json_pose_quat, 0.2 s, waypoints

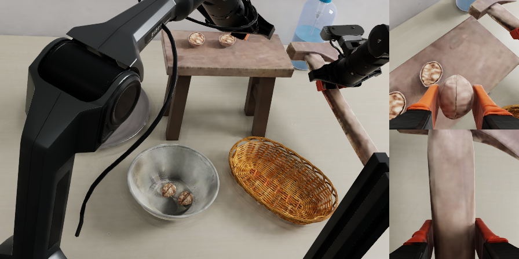R 458 -274 110, 49 4 -87, 13 -99 3, 38. L 411 -13 273, 53 -45 -72, -63 -77 2, 31. Camera -263 201 704, 68 -18 -71, -11 -98 14
{"right": {"position": [0.458, -0.274, 0.110], "rotation": [0.004, -0.964, -0.069, -0.255], "gripper": 0.038}, "left": {"position": [0.411, -0.013, 0.273], "rotation": [0.133, 0.875, -0.310, 0.347], "gripper": 0.031}}

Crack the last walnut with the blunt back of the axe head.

{"right": {"position": [0.493, -0.275, 0.060], "rotation": [0.011, -0.956, -0.048, -0.288], "gripper": 0.000}, "left": {"position": [0.414, -0.013, 0.288], "rotation": [0.142, 0.868, -0.304, 0.365], "gripper": 0.026}}
